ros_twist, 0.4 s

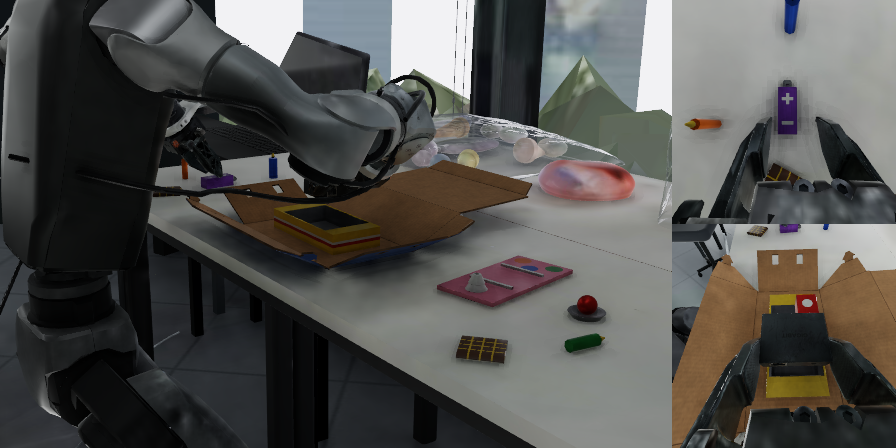R 275 -34 76, 2 82 -57, 100 -3 -1, 56. L 280 331 31, 59 3 -81, 7 -100 1, 42. Camera -313 -909 326, 54 80 -27, 83 -56 0

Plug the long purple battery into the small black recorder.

right_twist: {linear: {x: 0.000, y: 0.000, z: 0.000}, angular: {x: 0.00, y: 0.00, z: 0.00}}
right_gripper: {position: 0.045}
left_twist: {linear: {x: 0.017, y: 0.004, z: -0.025}, angular: {x: 0.00, y: 0.01, z: 0.00}}
left_gripper: {position: 0.042}
